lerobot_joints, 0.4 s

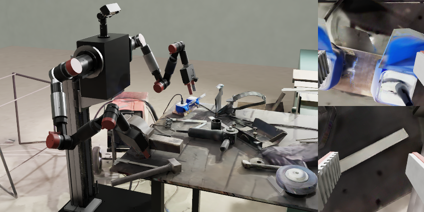R joints 117 -57 -79 -96 61 112 -53, 370 -375 81, 24 46 -86, 88 -47 0, 54. L joints -115 -85 105 -133 -12 139 -23, 390 403 147, 29 -1 -96, -2 -100 1, 70. Camera 946 -1739 847, -32 88 -34, 94 34 0
{"right_j1.pos": 116.9, "right_j2.pos": -57.0, "right_j3.pos": -79.3, "right_j4.pos": -95.9, "right_j5.pos": 61.1, "right_j6.pos": 112.0, "right_j7.pos": -52.6, "right_grip.pos": 77, "left_j1.pos": -114.7, "left_j2.pos": -85.0, "left_j3.pos": 105.5, "left_j4.pos": -133.5, "left_j5.pos": -11.6, "left_j6.pos": 139.4, "left_j7.pos": -22.5, "left_grip.pos": 100}

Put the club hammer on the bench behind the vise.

{"right_j1.pos": 121.9, "right_j2.pos": -60.0, "right_j3.pos": -79.9, "right_j4.pos": -88.8, "right_j5.pos": 51.2, "right_j6.pos": 104.3, "right_j7.pos": -44.1, "right_grip.pos": 77, "left_j1.pos": -114.9, "left_j2.pos": -84.8, "left_j3.pos": 105.0, "left_j4.pos": -133.2, "left_j5.pos": -11.8, "left_j6.pos": 139.4, "left_j7.pos": -22.3, "left_grip.pos": 100}
